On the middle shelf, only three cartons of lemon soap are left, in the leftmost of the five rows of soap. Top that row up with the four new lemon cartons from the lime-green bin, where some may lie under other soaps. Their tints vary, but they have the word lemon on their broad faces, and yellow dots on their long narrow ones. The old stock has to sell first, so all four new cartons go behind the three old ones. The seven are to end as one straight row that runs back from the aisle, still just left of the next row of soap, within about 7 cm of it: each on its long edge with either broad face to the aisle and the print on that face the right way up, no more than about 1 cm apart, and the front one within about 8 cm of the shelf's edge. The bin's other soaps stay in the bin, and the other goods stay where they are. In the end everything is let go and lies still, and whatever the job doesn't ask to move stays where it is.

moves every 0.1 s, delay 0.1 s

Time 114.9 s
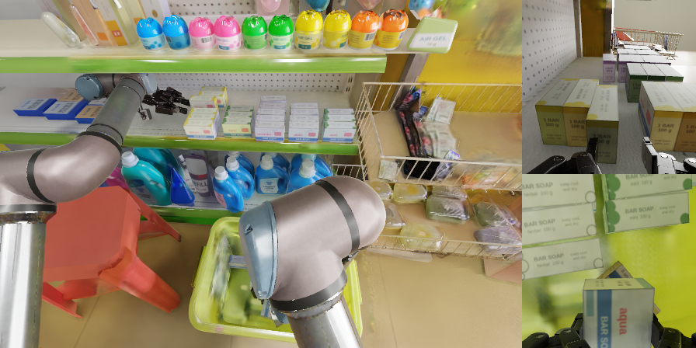C550 R499751301504598483596492475066 L426629442591540495494499400048

R477498504 L518498495
R477499504 L518497497
R477499504 L517497498
R477499504 L515497498
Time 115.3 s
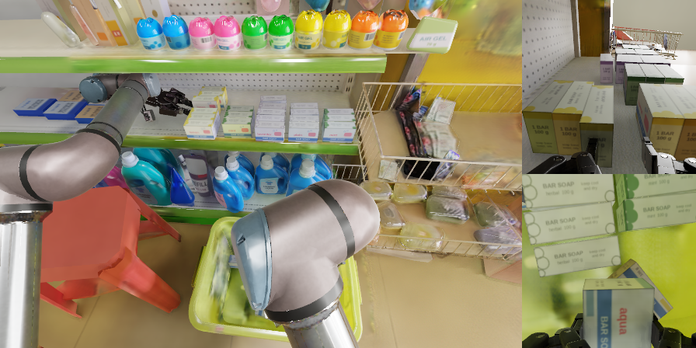C550 R494751302504598483596492475066 L430629441591541494494499400048

R477500504 L512497498
R477500503 L509497499
R477501503 L504495499
R478501503 L499494500501498500500
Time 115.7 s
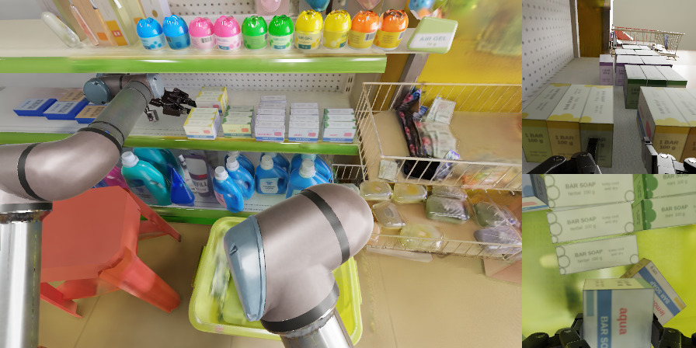C550 R488750303504599483596492475066 L432629441591541494494499400048

R478502503 L495492500
R478502503 L492491501501497500500
R478504503 L490491501501496500500
R478506502 L489491501500495500500
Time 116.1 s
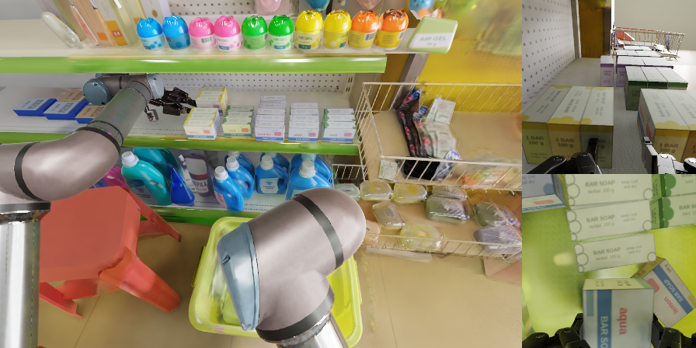C550 R483750304504599483596492475066 L432628441591541496496499400048

R480509502 L489491501500495500500
R481512502 L489491501500494500500
R484514502 L489490501501494500500
R486516502 L489490501501493500500
